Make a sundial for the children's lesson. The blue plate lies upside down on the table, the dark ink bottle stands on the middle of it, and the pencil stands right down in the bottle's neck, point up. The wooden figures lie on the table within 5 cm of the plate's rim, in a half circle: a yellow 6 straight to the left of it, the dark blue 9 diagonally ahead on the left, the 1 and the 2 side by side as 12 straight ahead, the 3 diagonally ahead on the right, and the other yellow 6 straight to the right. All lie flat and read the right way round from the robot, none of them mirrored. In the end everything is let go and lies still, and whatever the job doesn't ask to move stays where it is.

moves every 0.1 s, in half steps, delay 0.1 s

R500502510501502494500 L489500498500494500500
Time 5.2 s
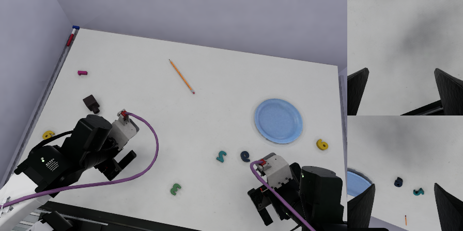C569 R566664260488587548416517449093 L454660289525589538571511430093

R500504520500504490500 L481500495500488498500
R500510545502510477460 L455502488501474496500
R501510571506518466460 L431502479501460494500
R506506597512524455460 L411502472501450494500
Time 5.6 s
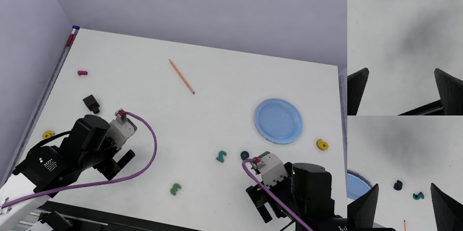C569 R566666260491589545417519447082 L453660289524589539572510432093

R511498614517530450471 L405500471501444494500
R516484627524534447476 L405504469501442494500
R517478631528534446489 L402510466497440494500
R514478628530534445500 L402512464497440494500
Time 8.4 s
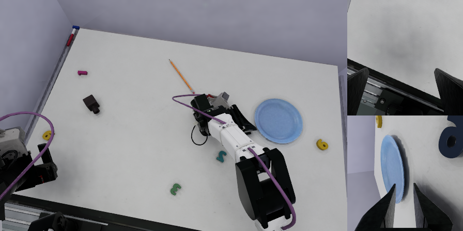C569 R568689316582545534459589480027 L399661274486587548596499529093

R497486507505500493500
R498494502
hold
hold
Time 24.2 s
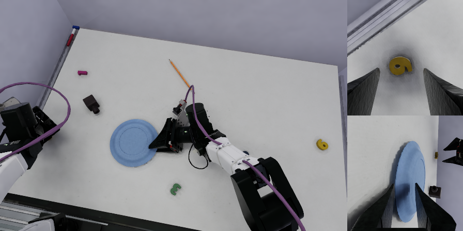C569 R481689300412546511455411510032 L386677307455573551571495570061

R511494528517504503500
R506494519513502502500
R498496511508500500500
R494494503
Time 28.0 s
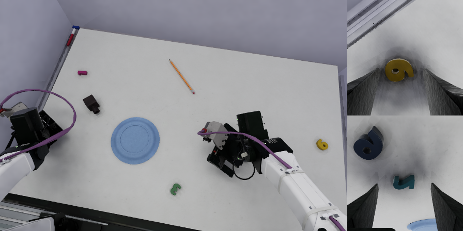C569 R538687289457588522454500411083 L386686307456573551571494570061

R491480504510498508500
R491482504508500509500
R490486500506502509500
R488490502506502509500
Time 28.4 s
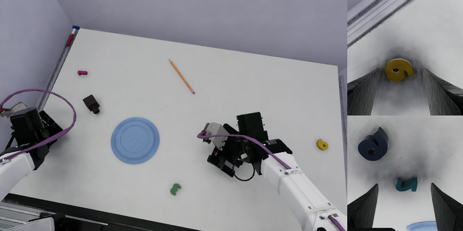C569 R539688289458587523456502410083 L386686307456574551571494570061

R488494500504502511500
R488496500504502509500
R488498500502502510500
R488502500502502510500
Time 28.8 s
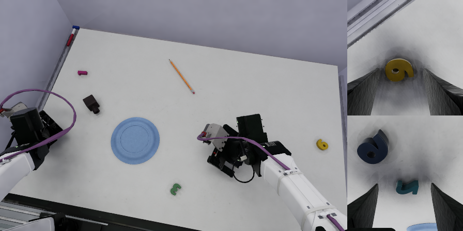C569 R539689290458587525456504410083 L386686307456574551571494570061

R487506498500502510500
R487502496500502510500
R487498498500502510500
R487498496500502510500
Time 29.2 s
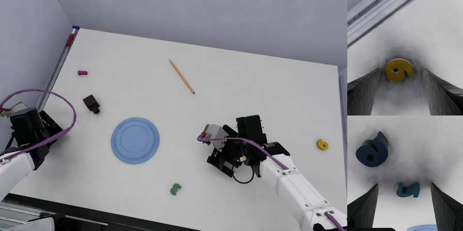C569 R539691290457587525456504410083 L386686307456574551571494570061

R487498498500502510500
R487498496500502510500
R487498496500502510500
R487498498500502510500
R487498498500502510500
R487498496500502508500
R487498496500502508500
R487498496500502508500
R487498496500502508500 L500500500500500502460
R487498498500502508500 L500500500500500502460
R487498496500502508500 L500500500500500502460
R487498496500502508500 L500500500500500502464
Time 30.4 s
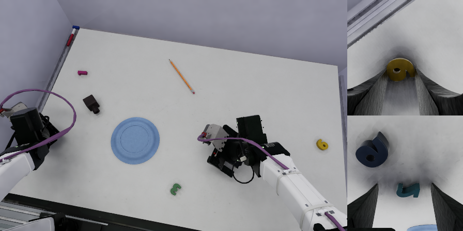C569 R539691290457587525456504411083 L386686307456574551571494570037

R487498496500502508500 L500500498500500502464
R487498498500502508500 L498500498500500502464
R487498496500502508500 L498488498
R487498496500502508500 L498478498
R487498496500502508500 L504454499
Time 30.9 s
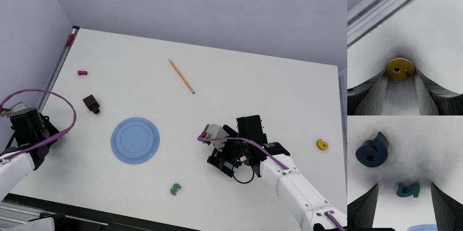C569 R539691290457587525456504411083 L386686307456574551571494570037

R487498498500502508500 L510430500500498502490
R487498498500502508500 L537432501502490500490
R487498496500502508500 L567450498500486500490
R487498496500502508500 L566482485495484497490
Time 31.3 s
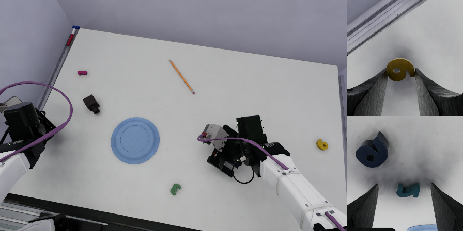C569 R539691290457587525456504411083 L388677309454571554571493570037

R487498498500502508500 L569506477491478496490
R487498496500502508500 L565512476493470497490
R487498496500502508500 L574512482494468499490
R487498496500502508500 L558514485494474501490
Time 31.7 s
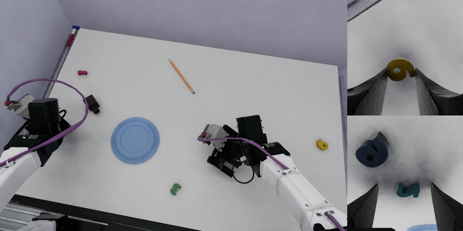C569 R539691290457587525456504411083 L401675310453572551568493573037

R487498496500502508500 L551516480494472501490
R487498496500502508500 L551514478494468503490
R487498498500502508500 L562514482494468503490
R487498496500502508500 L576516483494470503490
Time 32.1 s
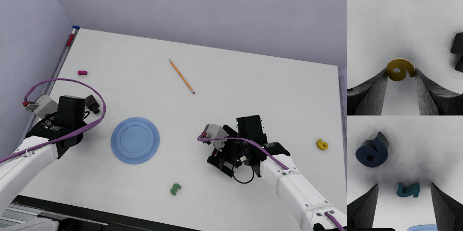C569 R539691290457587525456504411083 L413676310450573546561492579037

R487498498500502508500 L571516476495466505490
R487498498500502508500 L564514472495466507490
R487498496500502508500 L556512471495468507490
R487498496500502508500 L541512470494470509490
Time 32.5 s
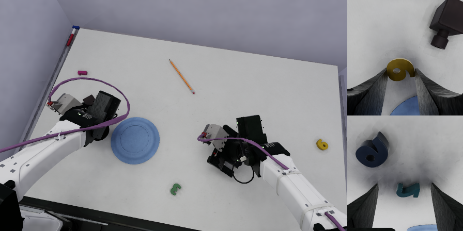C569 R539691290457587525456504411083 L428678312448574542554490584037

R487498496500502508500 L527510470494474509490
R487498496500502508500 L513508471492478512490
R487498496500502508500 L501512471492484512490
R487498498500502508500 L493516473492488512490
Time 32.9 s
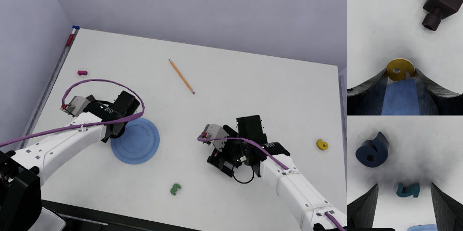C569 R539691290457587525456504411083 L436679312445575537545489589037

R487498496500502508500 L487516474492492512490
R487498496500502508500 L487518476492494512490
R487498498500502508500 L486520478492496512490
R487498496500502508500 L486524478492498512490
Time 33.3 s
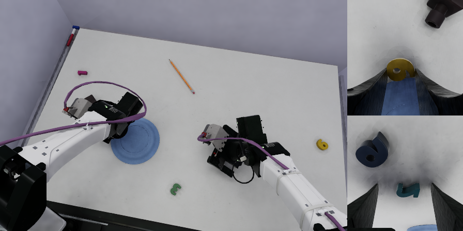C569 R539691290457587525456504411083 L437681311444575535541489590037

R487498498500502508500 L484524479490498512490
R487498498500502508500 L484524479492498512490
R487498496500502508500 L483526477490500512490
R487498496500502508500 L483524477492500512490
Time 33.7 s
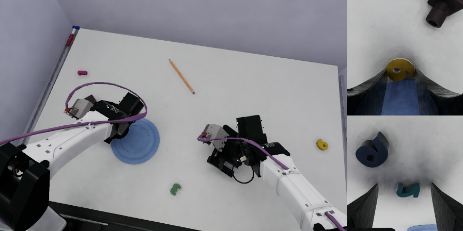C569 R539691290457587525456504411083 L437682311444575535541489591037

R487498496500502508500 L483520477492500512490
R487498496500502508500 L483516477490500512490
R487498496500502508500 L483514477490500512490
R487498496500502508500 L483514475490500514490
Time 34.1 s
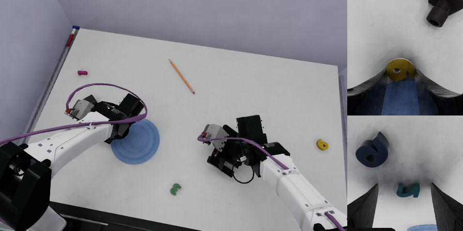C569 R539691290457587525456504411083 L437684311444575535541489591037

R487498498500502508500 L483510477490500512490
R487498496500502508500 L486506480492500510490
R487498496500502508500 L488500488495498507490
R487498496500502508500 L493498493
